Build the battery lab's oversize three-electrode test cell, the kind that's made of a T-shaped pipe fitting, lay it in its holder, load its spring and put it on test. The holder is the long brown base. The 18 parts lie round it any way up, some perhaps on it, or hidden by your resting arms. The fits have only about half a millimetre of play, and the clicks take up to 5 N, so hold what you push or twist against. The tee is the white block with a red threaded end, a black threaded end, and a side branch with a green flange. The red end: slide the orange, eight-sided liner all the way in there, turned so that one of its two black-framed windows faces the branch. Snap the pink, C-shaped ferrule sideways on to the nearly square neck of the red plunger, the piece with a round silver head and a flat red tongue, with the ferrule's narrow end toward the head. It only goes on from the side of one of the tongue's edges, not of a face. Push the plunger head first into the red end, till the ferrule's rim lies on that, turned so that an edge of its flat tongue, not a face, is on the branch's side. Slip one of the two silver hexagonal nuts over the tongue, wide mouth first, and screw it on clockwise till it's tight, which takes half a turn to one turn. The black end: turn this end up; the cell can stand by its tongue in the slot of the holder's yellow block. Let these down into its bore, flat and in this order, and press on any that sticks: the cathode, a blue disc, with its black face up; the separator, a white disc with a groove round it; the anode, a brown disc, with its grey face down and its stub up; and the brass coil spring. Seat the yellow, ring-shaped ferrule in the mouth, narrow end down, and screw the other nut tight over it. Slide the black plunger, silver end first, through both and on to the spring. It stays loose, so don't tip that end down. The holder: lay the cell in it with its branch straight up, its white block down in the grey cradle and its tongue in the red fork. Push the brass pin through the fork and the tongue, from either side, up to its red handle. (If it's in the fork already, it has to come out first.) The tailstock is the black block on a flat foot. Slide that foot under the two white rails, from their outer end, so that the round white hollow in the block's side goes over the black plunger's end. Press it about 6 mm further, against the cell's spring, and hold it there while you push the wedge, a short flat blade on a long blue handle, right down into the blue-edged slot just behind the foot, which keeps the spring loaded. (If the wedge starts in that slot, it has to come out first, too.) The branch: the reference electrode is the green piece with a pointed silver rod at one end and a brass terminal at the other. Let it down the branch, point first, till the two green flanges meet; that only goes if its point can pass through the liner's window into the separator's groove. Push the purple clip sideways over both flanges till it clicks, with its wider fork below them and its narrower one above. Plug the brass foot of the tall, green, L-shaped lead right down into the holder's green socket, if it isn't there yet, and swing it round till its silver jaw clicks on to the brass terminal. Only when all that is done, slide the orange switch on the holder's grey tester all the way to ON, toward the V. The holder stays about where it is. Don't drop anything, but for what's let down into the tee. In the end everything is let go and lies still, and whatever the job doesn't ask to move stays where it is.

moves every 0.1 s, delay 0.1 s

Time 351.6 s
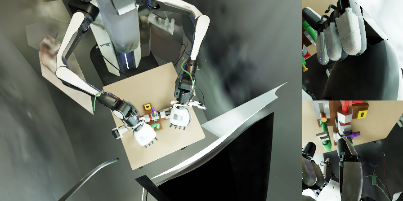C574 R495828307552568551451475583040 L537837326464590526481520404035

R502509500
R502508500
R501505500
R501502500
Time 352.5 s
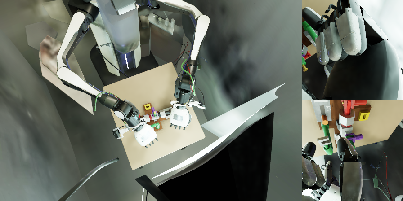C574 R495831308553568551451476584040 L537837326464590526481520404036

R485503517
R487502517
R489501518
R493501519
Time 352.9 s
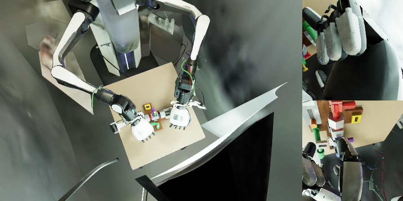C574 R492832315553568550451476584040 L537837326464590526481520404036

R495501520
R498501520
R500501520
R500501514
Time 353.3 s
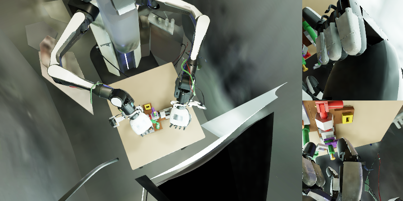C574 R491832322553568550451476584040 L537837326464590526481520404036

R502501511
R502501509
R503501509
R503501509
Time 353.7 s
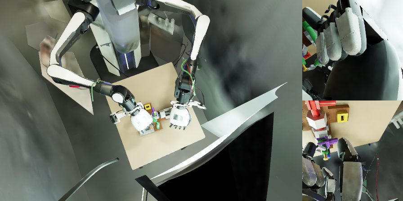C574 R492832326553568550451476584040 L537837326464590526481520404036

R503501508
R503501507
R504501508
R504501507
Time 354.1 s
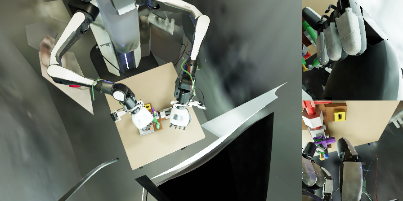C574 R492832327553568550452476584040 L537837326464590526481520404036

R502501505
R501501502
hold
hold
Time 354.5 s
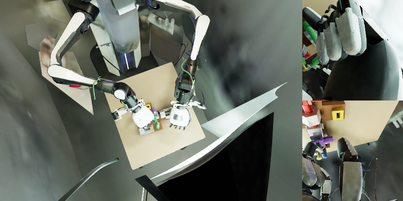C574 R493832329553568550451476584040 L537837326464590526481520404036

R502501502
R503501503
R504501504
R505501504
R506501504
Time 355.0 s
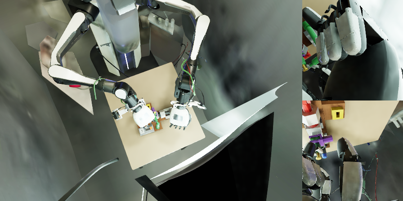C574 R494832330553568550452476584040 L537837326464590526481520404036

R507500504
R507500504
R508500504
R508500503
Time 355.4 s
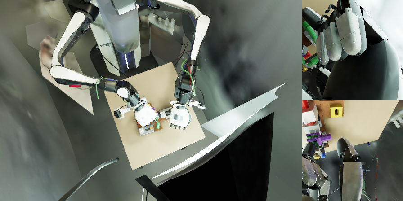C574 R496832331553569550452476584040 L537837326464590526481520404036

R508500503
R506500503
R504500503
R503500502
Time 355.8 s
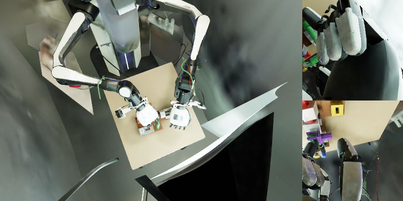C574 R498833331553569549452476584040 L537837326464590526481520404036

R502500502
R502500502
R502500502
hold
R502500501
R503499502
R504499503
R505500503
R504500503
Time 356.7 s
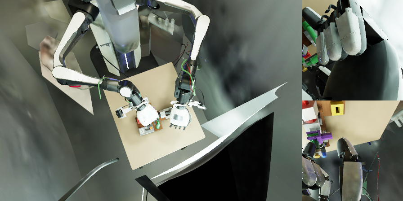C574 R498833331553569549452476585040 L537837326464590526481520404036

R504499503
R504499503
R503499503
R503499503
R504499503
R503499503
R503499503
R503499502
R502499502
R502500502
R502500502
R502500502
R502499502
R501500502
R501500501
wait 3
R490500494499500500500
R479501487498501501500
R481505480504504502465
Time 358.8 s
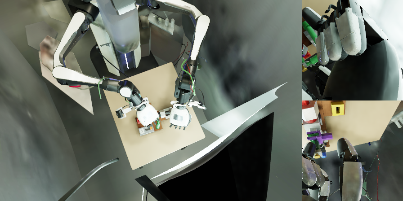C574 R498833331552569550451477584041 L537837326464590526481520404036

R485509472508508503465
R493513464510511504478
R497516461511511506494
R500518463512511506500
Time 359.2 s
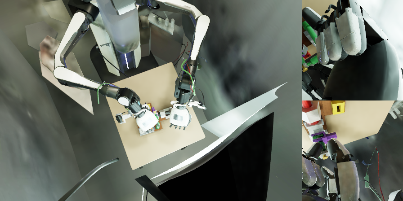C574 R499835326556561557454465582008 L537837326464590526481520404036

R500517467511511506500
R497514473508509506500
R494514480505506506500
R493514484503504505500
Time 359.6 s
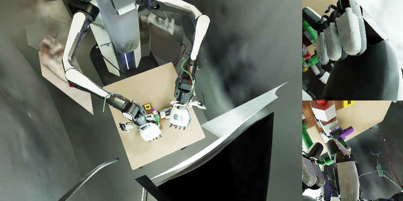C574 R503839318560553560462453580008 L537837326464590526481520404036

R492514487502504505500
R491511490501503504500
R490510492501502504500
R490510494500502504500
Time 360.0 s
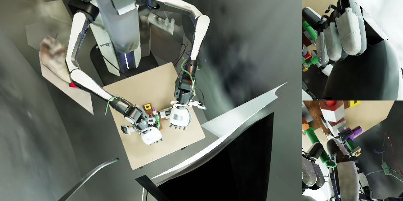C574 R504843315561552560465450579008 L537837326464590526481520404036

R491512494500501504500
R491512496500501504500
R491510496500501504500
R490507497501501504500
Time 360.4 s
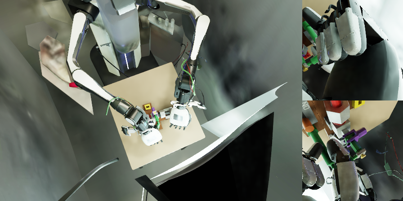C574 R505845314561553559466451580008 L537837326464590526481520404036

R490505498501501504500
R489504498501501504500
R489504498501501504500
R489504498500501504500
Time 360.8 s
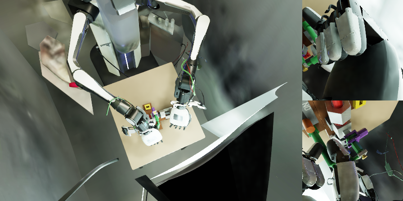C574 R505845314561553559466450580008 L537837326464590526481520404036

R491503498500501503500
R492503497
R494501496
R495500496
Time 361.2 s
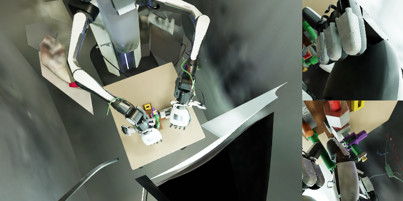C574 R504846315560553560467449579008 L537837326464590526481520404036

R497499497
R498499497
R499500498
hold
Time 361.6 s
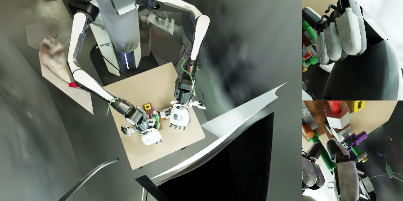C574 R504847315560554559467449579008 L537837326464590526481520404036

hold
R500503500
R500506500
R500506501
R500506501
R500507500
R500506500
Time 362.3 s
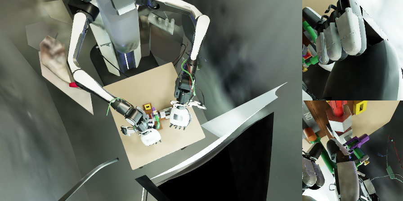C574 R503848315560554559467449580008 L537837326464590526481520404036

R500507500
R501507501
R501506502
R499504501
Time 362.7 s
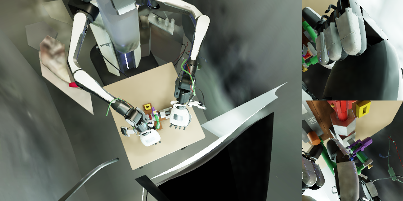C574 R503851314560554559468449580008 L537837326464590526481520404036

R497503500
R494503499
R493502498
R493501498
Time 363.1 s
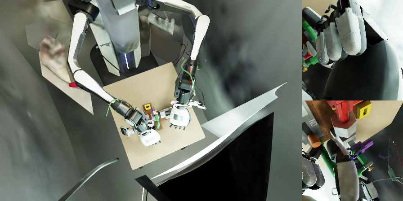C574 R503851315560554559467449580007 L537837326464590526481520404036

R492501497
R490501497
R492501497
R491501497
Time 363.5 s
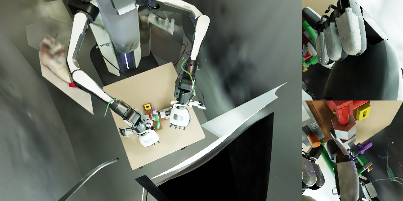C574 R501851314560553559467449579007 L537837326464590526481520404036

R490501497
R491501497
R490501497
R490502497
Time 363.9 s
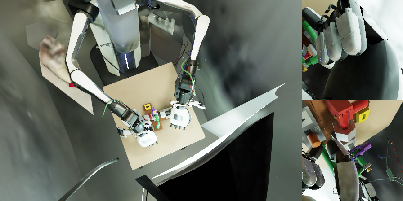C574 R499851313560553559467449579007 L537837326464590526481520404036

R491501497
R494501497
R496502498
R497502499
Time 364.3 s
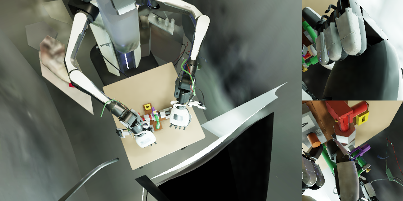C574 R497851313560553559467449579007 L537837326464590526481520404036

R497502500
R497502499
R498501499
R498501500
R498501500
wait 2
R497501499
R495501498
R495501499
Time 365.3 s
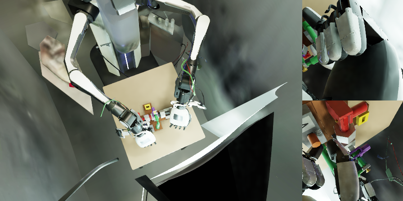C574 R497851313560553560466449579007 L537837326464590526481520404036

R496501499
R496501499
R496500499
R496501499
R496501499
R496500499
R496500499
R503499501500499500500 L504487502
R510497502499499499500 L508474504
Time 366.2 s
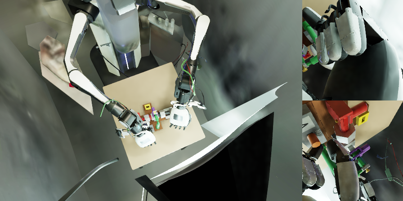C574 R497851313561553560466449579007 L537837326464590527481521404036

R511492502 L517470511500499498523
R510487502 L522473517500498497523
R510487502 L519482517500498497517
R508479499499499497500 L521485519501497496511
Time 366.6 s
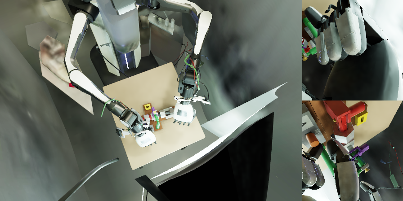C574 R497850313559555560467449579007 L543827330467590527482522404049

R506471497499499497500 L523485523501497494507
R506470497499499496500 L521486522501497495505
R498471494497497497500 L522486523501497495505
R489472493494494499500 L524485524501497495500
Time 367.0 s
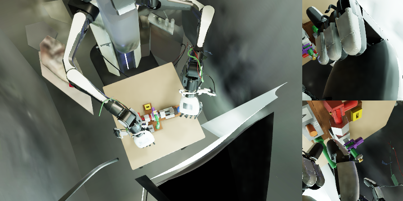C574 R494843311557557559467450580007 L551822338473592527487524404054

R489474492494495499500 L522486522500497495500
R486474493493495498540 L513492513500498498500
R483474494493494498540 L504498505
R484475495493494498540
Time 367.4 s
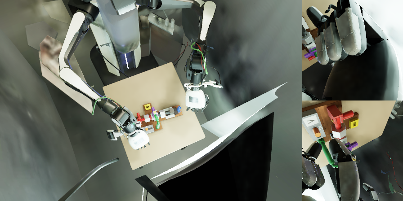C574 R485835308550564558462455581020 L558818344477593527492526404054

R482474497492494498532
R481474501491493498522
R482475503492494498514
R491482503495496497509
